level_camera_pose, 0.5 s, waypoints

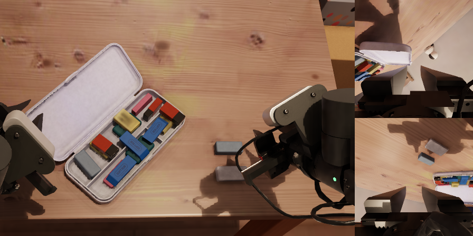R 219 586 297, -25 74 62, -85 14 -51, 31. L -116 599 306, 23 43 87, -64 -61 47, 24. Camera 696, 13 88 46, 99 -15 0
R555646324475574562415514449031 L471650327523543587436439547024

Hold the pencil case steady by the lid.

R552651326479586546422513439031 L472651327524545586440437550024
